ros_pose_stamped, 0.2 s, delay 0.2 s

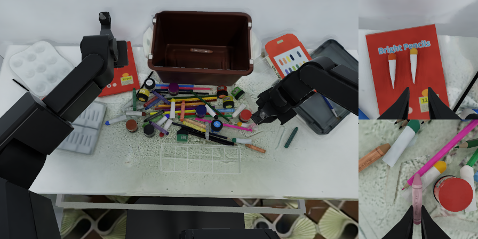R 390 -202 14, -19 29 -94, 82 57 1, 9. L 562 235 74, 42 2 -91, 6 -100 1, 23. Camera 138 47 731, 33 -1 -94, 0 -100 1
right_pose: {position: {x: 0.3901, y: -0.2020, z: 0.0145}, orientation: {x: -0.454, y: -0.874, z: -0.084, w: 0.153}}
right_gripper: {position: 0.0090}
left_pose: {position: {x: 0.5619, y: 0.2346, z: 0.0739}, orientation: {x: -0.976, y: -0.032, z: -0.213, w: 0.001}}
left_gripper: {position: 0.0229}

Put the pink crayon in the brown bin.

right_pose: {position: {x: 0.3999, y: -0.1921, z: 0.0732}, orientation: {x: -0.483, y: -0.856, z: -0.098, w: 0.155}}
right_gripper: {position: 0.0035}
left_pose: {position: {x: 0.5618, y: 0.2344, z: 0.0737}, orientation: {x: -0.977, y: -0.032, z: -0.213, w: 0.001}}
left_gripper: {position: 0.0243}
